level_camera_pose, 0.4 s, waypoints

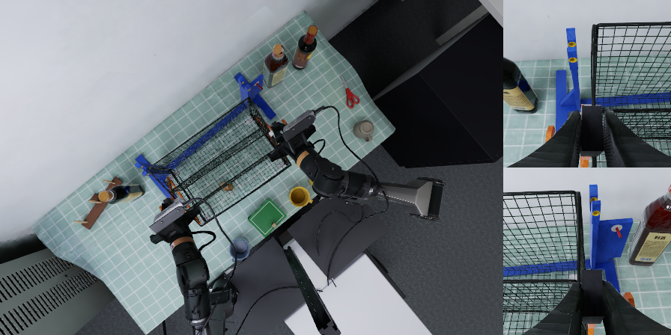R 70 769 138, -45 64 63, 82 1 58, 14. L -229 768 -74, -44 65 62, 82 0 58, 14. Camera 1085, 0 100 4, 100 0 0
R518692284455564563582501558014 L443692231456565562582500558014

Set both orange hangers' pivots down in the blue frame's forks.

R497688312450563559576500565000 L427687252450564559577500564000
